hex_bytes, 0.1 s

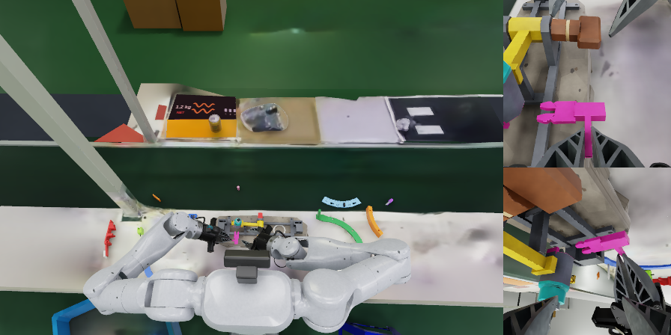R -51 1176 409, -71 55 44, -53 -1 -85, 45. L -126 1231 410, 75 66 -1, -2 1 -100, 5. Camera 1317, -2 85 53, 100 2 0

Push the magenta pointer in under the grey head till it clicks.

8008008008008008007317FE7EC7FF7F980B7FBFFF
